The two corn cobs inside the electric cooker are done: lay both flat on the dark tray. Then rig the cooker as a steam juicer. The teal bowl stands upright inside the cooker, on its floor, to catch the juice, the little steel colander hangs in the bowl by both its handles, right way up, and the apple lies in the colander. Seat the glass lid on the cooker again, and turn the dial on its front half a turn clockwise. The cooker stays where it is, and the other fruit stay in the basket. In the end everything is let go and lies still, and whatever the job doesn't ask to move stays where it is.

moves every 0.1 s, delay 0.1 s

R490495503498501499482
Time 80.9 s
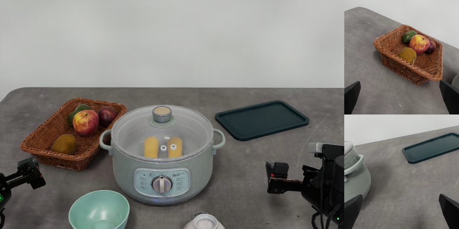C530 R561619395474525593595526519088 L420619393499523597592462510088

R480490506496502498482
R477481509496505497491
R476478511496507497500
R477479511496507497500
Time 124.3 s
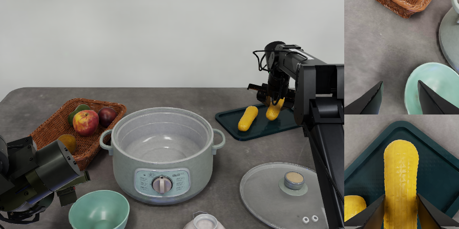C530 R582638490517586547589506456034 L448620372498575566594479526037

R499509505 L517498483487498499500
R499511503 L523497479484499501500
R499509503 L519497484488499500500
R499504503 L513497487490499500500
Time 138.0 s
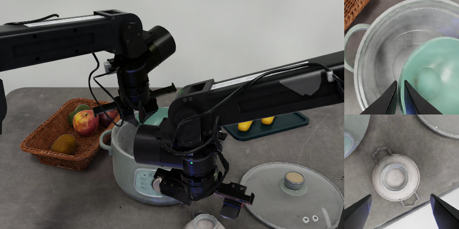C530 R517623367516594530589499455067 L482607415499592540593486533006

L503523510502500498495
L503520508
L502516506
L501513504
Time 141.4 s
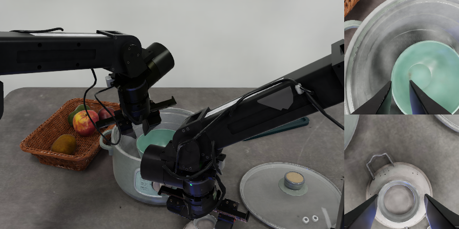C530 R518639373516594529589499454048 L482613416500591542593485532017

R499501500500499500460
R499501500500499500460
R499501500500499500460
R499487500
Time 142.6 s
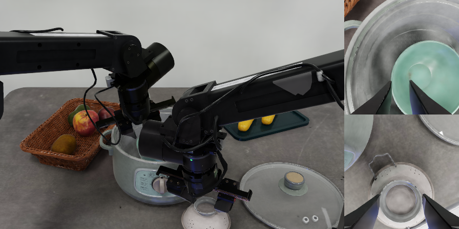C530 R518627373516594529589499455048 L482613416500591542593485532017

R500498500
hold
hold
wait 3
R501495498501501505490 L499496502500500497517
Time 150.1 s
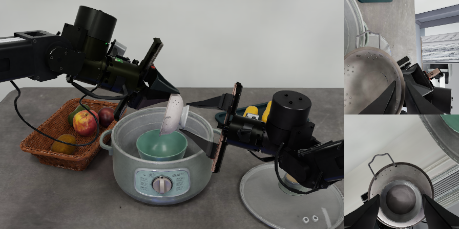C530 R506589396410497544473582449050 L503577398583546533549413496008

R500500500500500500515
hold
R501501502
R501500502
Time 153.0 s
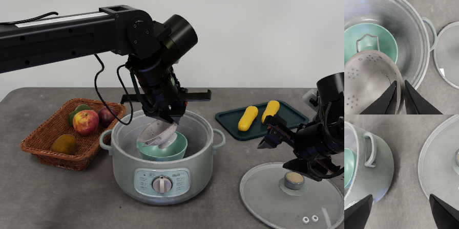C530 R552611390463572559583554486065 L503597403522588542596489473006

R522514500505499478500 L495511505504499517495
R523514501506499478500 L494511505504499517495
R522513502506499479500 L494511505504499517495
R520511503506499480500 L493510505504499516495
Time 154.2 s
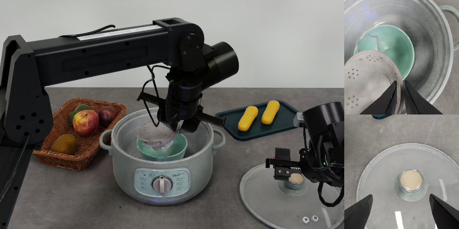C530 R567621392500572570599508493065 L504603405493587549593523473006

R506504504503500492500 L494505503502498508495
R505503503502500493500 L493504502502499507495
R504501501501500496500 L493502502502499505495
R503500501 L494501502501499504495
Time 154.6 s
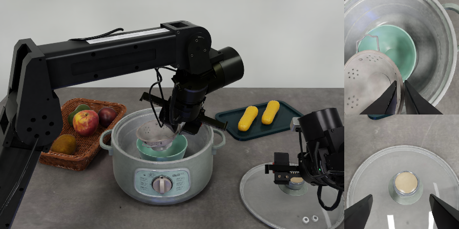C530 R568622393504570571600501494065 L504604406489586550593527474006

L494502501501499504495
L494502501501499504495
L496502501501499503495
L497502501
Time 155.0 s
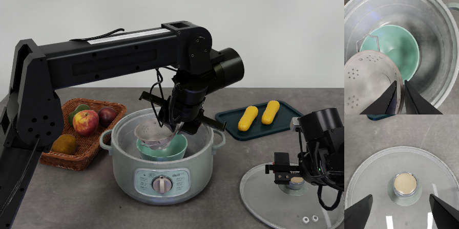C530 R568622393504570571600500494065 L503604406486585550592530474006

L499501500
hold
hold
hold
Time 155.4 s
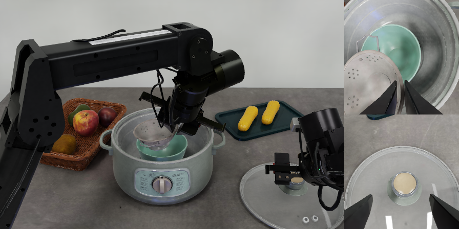C530 R568622393505570571600500493065 L503604406486585550592531475006

L502505509500499501495
L504511517500499502495
L505516524501498503495
L506517527501498503495
L506517522
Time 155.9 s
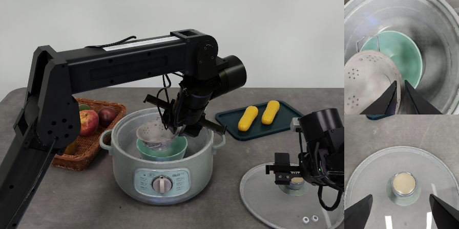C530 R568622393505570571600500493065 L504610413481584550591534478006

L504517516501500502495
L503514510
L502513507
L501511505
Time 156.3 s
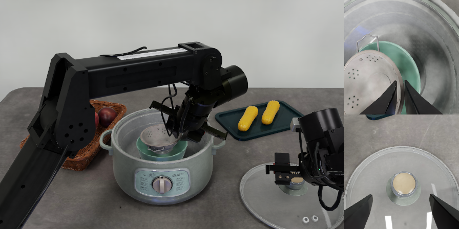C530 R568622393505570571600500493065 L505617417479584550591536478006

L501509504
L501508502
L501507502
L500503502
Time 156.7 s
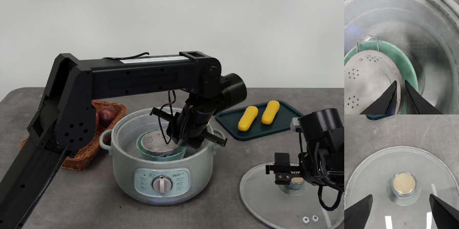C530 R568622393505570571600500493065 L505621418479584551591536478006

hold
L501501500499500498514
L501501500499500498507
hold
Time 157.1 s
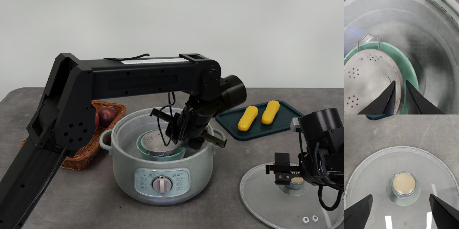C530 R568622393505570571600500493065 L505621418479583551591537479015

hold
hold
hold
hold
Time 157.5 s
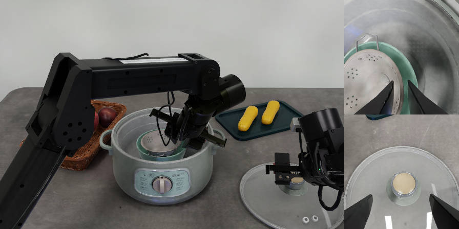C530 R568622393505570571600500493065 L505621418480584551591535478013

L502493496
L503486492
L503483490
L502484490
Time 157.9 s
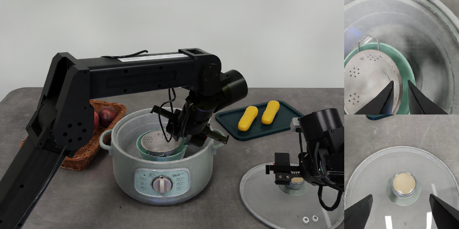C530 R568622393505570571600500493065 L507617416481584551591534477013

L500491494
L499498498
L498502500
L499502500
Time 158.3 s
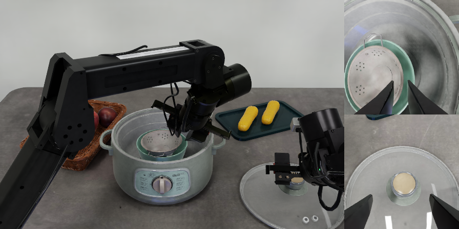C530 R568622393505570571600500493065 L507614415481584551591534477013

L499502500
L499502500
hold
hold
hold
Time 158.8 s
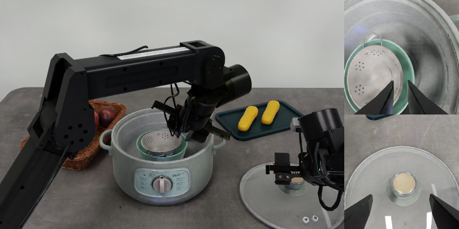C530 R568622393505570571600500493065 L507614415481584551591534478013

hold
hold
L494490502500500499540
L489480503501500497540
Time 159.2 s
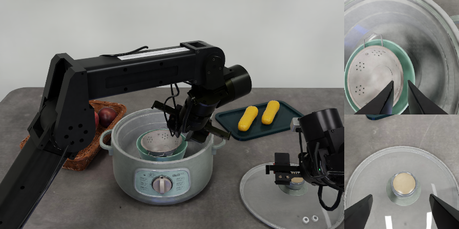C530 R568622393505570571600500493065 L506614415480584551591535478027

L478475509501500494540
L472477513501500493540
L474482515501500493528
L475488516502501493511
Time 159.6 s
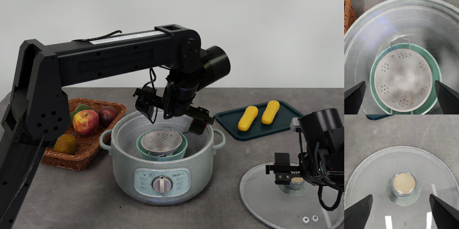C530 R568622393505570571600500493065 L495606419484584552594530481086

L473492517502501493500
L472492519502501493500
L473494520502502492500
L473496520502502492500
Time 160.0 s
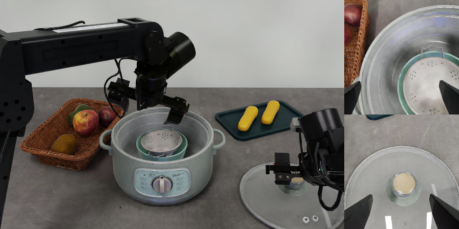C530 R568622393505570571600500493065 L483605425489584553596523482087

L474496520502502493500
L474497520503502493500
L473498520503502493500
L474498521503502493500
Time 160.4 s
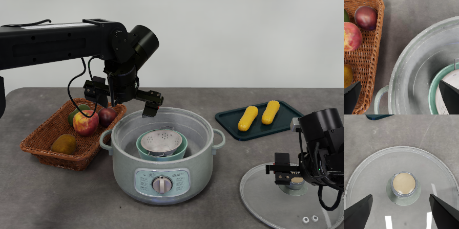C530 R568622393505570571600500493065 L470606432494584555597517484087

L474499521503502493500
L474500520503503493500
L474500520504503493500
L475501520504502494500
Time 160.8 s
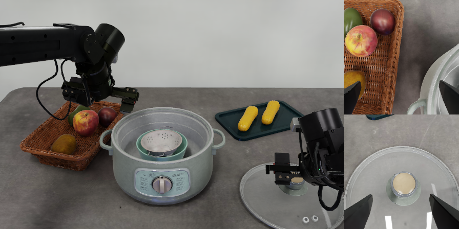C530 R568622393505570571600500493065 L457608438500583556598510485087

L474502521504502494500
L474502521504503494500
L477503519504503494500
L482504516504503495500
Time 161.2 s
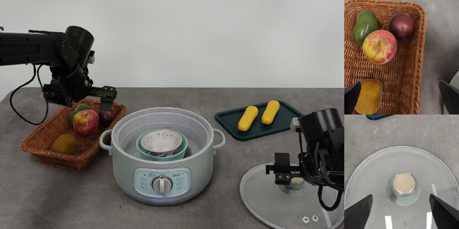C530 R568622393505570571600500493065 L445611445504581558599505486087

L486504514504503496500
L489503512503502497500
L492501510503502497500
L497499507503502498500
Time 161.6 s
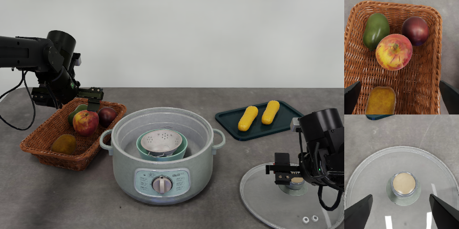C530 R568622393505570571600500493065 L439614448506580560599502486087

L498498506502502498500
L497499506502502498500
L496499506502502498500
L497498507503502498500
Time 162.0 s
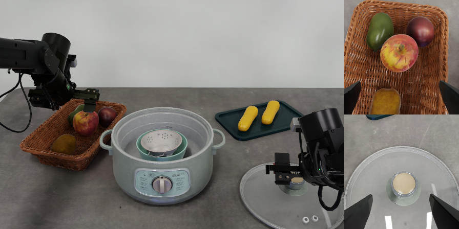C530 R568622393505570571600500493065 L437615450507580560599501486087

L497499506503502498500
L497500506502502498500
L498499505502502498500
L501497504502502498500
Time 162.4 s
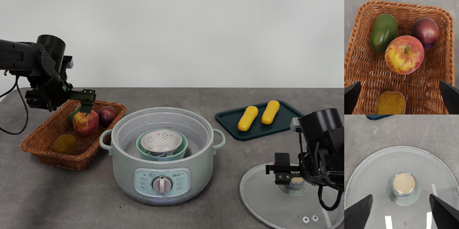C530 R568622393505570571600500493065 L434617451508579560599500486087

L503495503502503499500
L503495502502502499500
L502496502502502499500
L502495503502502499500
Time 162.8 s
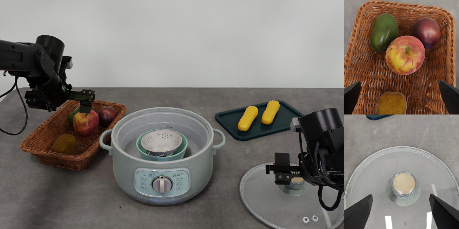C530 R568622393505570571600500493065 L435616451509579561599500486087

L502496502
L501497501
L500497501
L500498501
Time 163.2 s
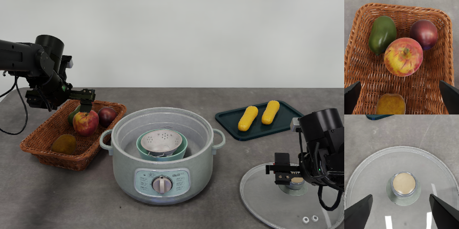C530 R568622393505570571600500493065 L435616451510578561599500484087

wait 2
L504507510495497501500
L508516520490495501500
L509529521487494502500
L506535518487494502500
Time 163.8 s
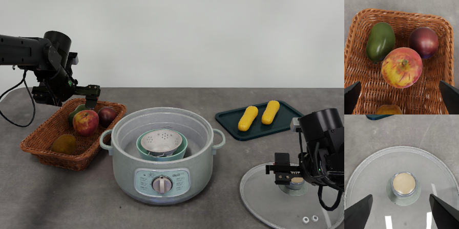C530 R568622393505570571600500493065 L438620459508583555599499487087

L504531515489494502500
L502528510493496502500
L501528506497498501500
L500526505
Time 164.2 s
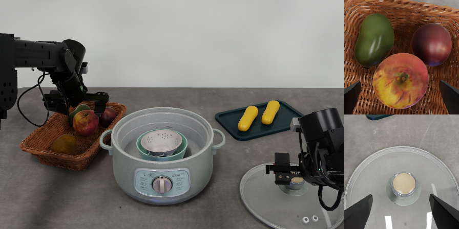C530 R568622393505570571600500493065 L439630464504587548600500491087

L500524506
L500516503499499501460
L499510500499499501460
L499506499499499501460
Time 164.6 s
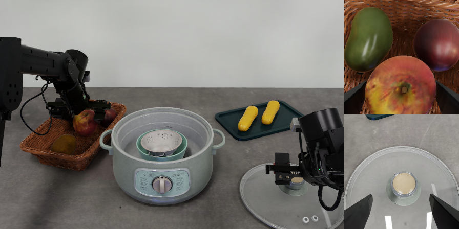C530 R568622393505570571600500493065 L439634466504587549600500491070

L499505499499499500460
L499506498498499501460
L499506498498499501460
L499493498
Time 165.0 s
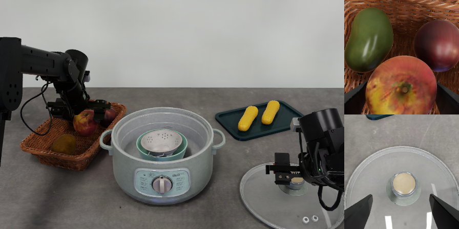C530 R568622393505570571600500493065 L439634466504587549600500492070

L499481497
L499463495
L500448495
L500451494
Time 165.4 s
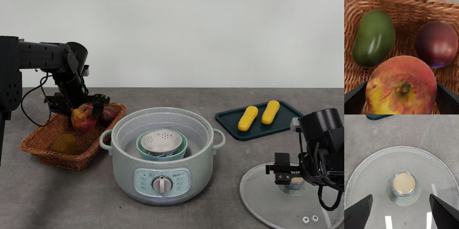C530 R568622393505570571600500493065 L438624464503588547600500492070

L500464493
L500483495
L500492498
L501494500
